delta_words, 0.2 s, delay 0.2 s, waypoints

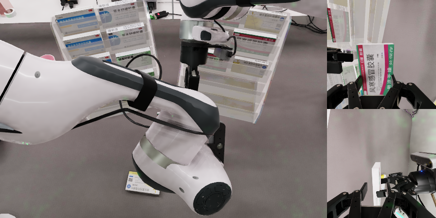R 55 581 372, -9 76 -64, -1 -64 -77, 50. L 12 633 325, -16 66 73, 1 74 -67, 69. Camera 799, -3 86 52, 100 4 0

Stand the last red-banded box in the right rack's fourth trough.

R near 1 tipnear 1 open 1 L right 2 up 22 away 14 tipaway 2 tipleft 1 close 1
